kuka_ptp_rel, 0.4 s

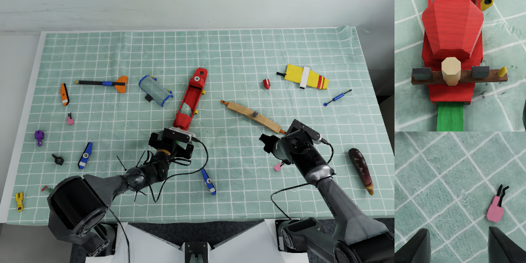R joints 16 75 -47 -11 55 57, 244 -261 120, 22 -10 -97, -56 -82 -4, 41. L joints -46 101 -38 -56 -24 34, 317 66 43, 68 -24 -69, -34 -94 -1, 97. Camera 6 0 928, 36 -1 -93, -2 -100 0

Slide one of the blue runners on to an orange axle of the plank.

R: PTP_REL {A1 -3.57, A2 1.50, A3 -7.51, A4 5.31, A5 3.49, A6 -22.21}
R: GRIP(41.5)
